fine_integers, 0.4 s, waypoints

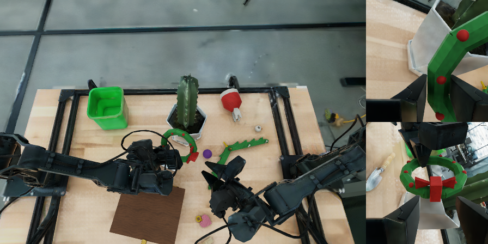R -14 -93 186, 68 68 -27, 53 -20 83, 35. L 72 40 130, 72 -42 -55, -12 -86 49, 20. Camera -149 -7 843, 40 -2 -91, -3 -100 1
-1435,-9265,18633,14713,18859,17981,3522,7220,3989,13002,23827,1264,10747,1963

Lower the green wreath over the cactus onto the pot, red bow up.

2474,-5857,17074,14672,18949,18033,3562,7221,3949,13023,23825,1263,10747,780
